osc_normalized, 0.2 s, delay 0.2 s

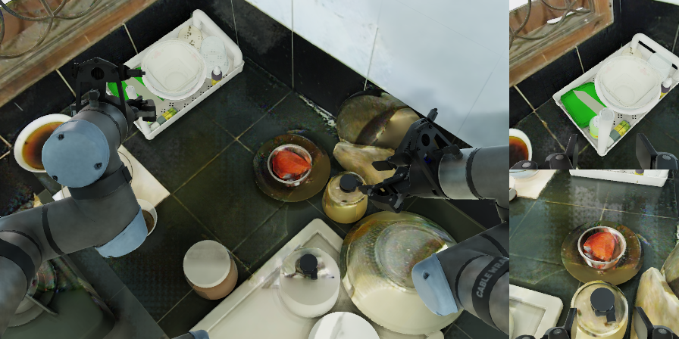R 406 -141 148, 35 60 -72, 87 -50 0, 55. L 511 320 253, 76 17 -63, 9 -98 -16, 55. Camera 11 -6 887, 49 10 -87, 5 -100 -9

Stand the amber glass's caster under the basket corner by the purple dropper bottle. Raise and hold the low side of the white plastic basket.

[0.042, 0.065, -0.105, 0.009, 0.004, 0.036, -0.25, 0.094, 0.020, -0.082, 0.008, 0.002, 0.000, -0.25]
